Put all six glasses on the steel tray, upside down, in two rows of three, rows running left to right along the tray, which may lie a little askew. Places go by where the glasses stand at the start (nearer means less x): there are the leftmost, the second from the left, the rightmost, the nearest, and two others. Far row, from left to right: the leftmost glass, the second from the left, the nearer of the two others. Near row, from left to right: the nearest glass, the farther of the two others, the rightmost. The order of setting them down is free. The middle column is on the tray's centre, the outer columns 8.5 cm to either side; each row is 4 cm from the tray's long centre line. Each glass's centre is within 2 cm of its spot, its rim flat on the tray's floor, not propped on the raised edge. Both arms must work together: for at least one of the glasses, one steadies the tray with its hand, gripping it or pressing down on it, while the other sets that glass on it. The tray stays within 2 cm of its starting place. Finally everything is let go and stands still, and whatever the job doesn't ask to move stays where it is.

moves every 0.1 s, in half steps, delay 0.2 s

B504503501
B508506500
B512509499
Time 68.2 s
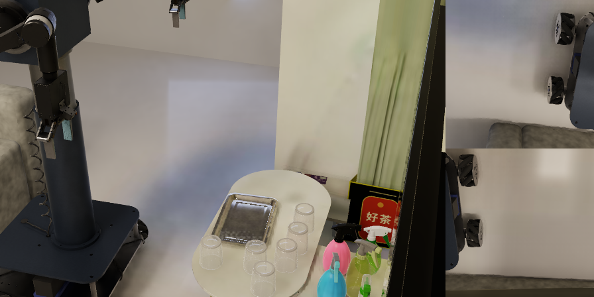C531 R394711590498600501475501403086 L456709828500600500481500402086 E500556

B515510499
B516511498
B516511498
B516511498
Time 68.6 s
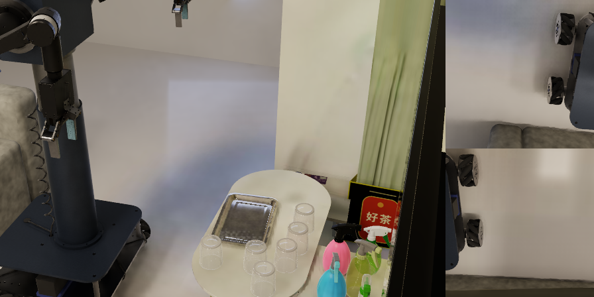C531 R398711591498600501475501403086 L460709829500600500481500402086 E500556

B516511498
B516511498
B516511498
B516511498
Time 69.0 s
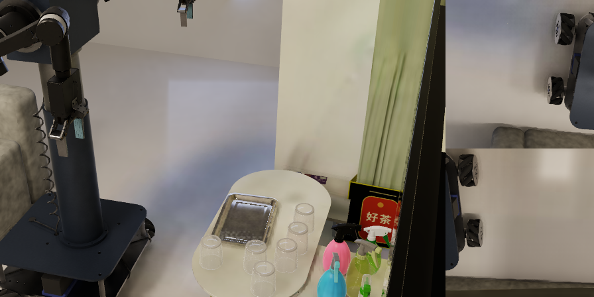C531 R402711593498600501475501403086 L465709831500600500481500402086 E500556

B516511498
B516510498
B516510498
B515511498
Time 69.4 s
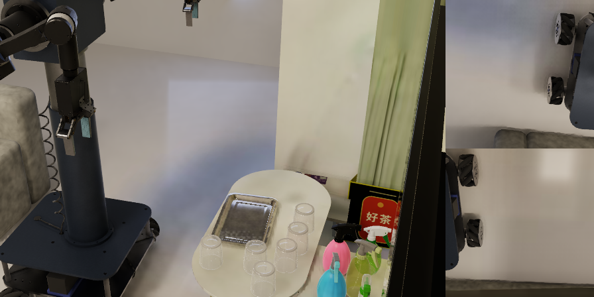C531 R407711594498600501475501403086 L470709832500600500481500402086 E500556

B515511498
B515511498
B516511498
B516511498
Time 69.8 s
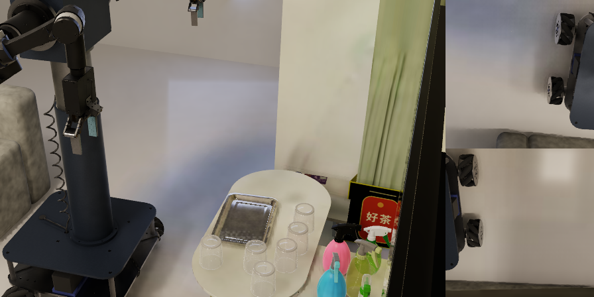C531 R411711596498600501474501403086 L475709833500600500480500402086 E500556

B516511498
B516511498
B516511498
B516511498
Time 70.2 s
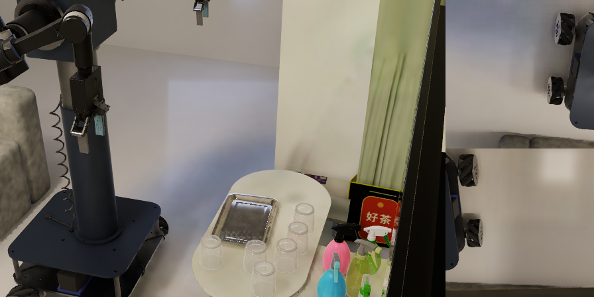C531 R415711597498600501474501403086 L480709835500600500480500402086 E500556

B516511497
B516511498
B516510498
B516510498
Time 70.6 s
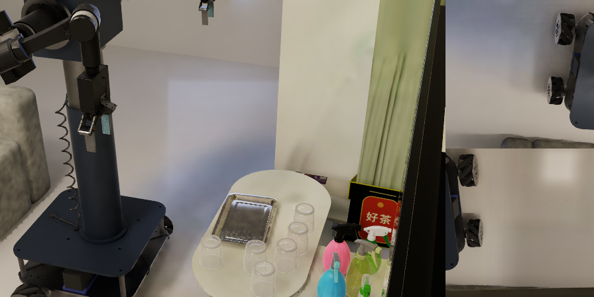C531 R419711599498600501474501404086 L486709836500600500480500402086 E500556

B516510498
B516511498
B516511498
B516511498
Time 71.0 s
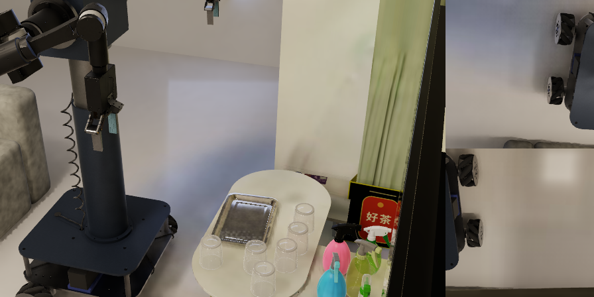C531 R423711600498600501473501404086 L491709837500600500479500402086 E500556

B516511498
B516511497
B516511497
B516511498
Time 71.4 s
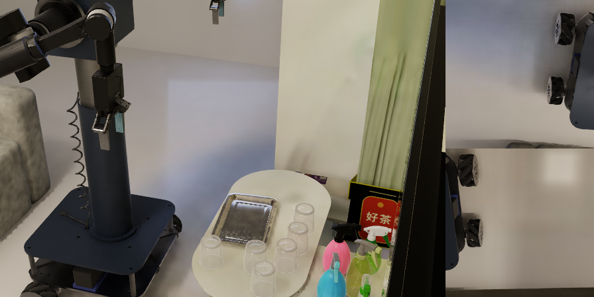C531 R428711601498600501473501404086 L496709838500600500479500402086 E500556

B515511498
B515511498
B515511498
B516511498
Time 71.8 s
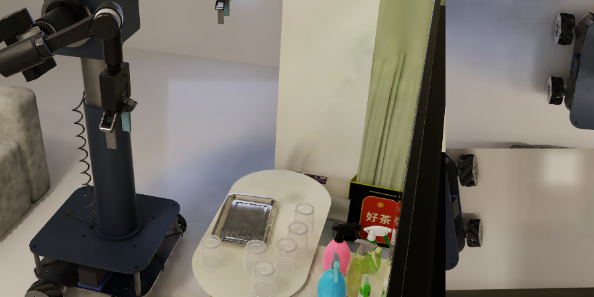C531 R432711603498600501472501404086 L501709839500600500478500402086 E500556

B516511498
B516511498
B516511498
B516511498
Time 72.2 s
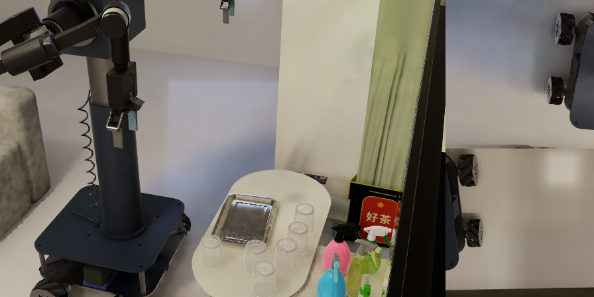C531 R436711604498600501472501404086 L506709840500600500478500402086 E500556

B516511498
B516511498
B516511498
B516511497
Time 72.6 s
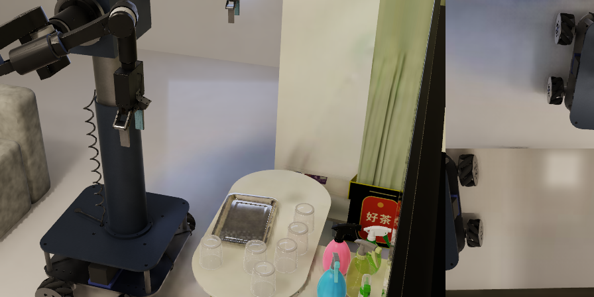C531 R440711605498600501472501404086 L511709841500600500478500403086 E500556

B516510497
B516510498
B516510498
B516511498
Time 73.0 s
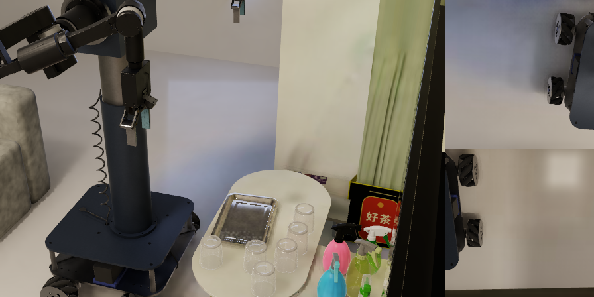C531 R445711607498600501471501404086 L517709842500600500477500403086 E500556

B516511498
B516511498
B516511498
B515511498
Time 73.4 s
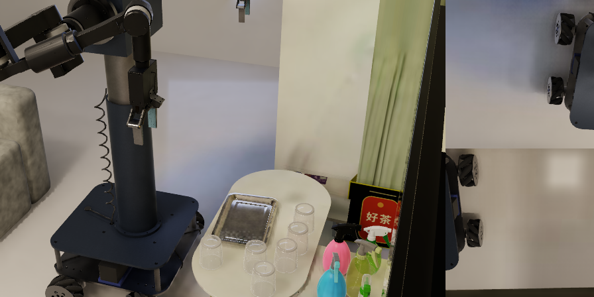C531 R449711608498600501471501404086 L522709843500600500477500403086 E500556

B515511498
B515511498
B516511498
B516511497
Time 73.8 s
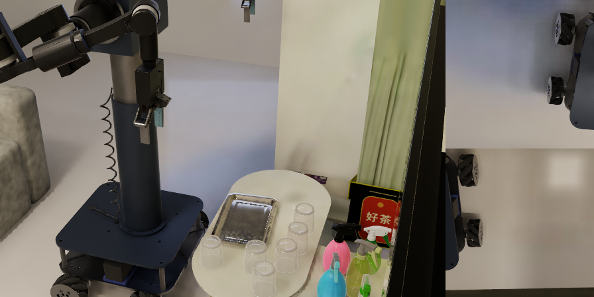C531 R453711609498600501471501404086 L527709844500600500477500403086 E500556

B516511497
B516511497
B516511498
B516511498
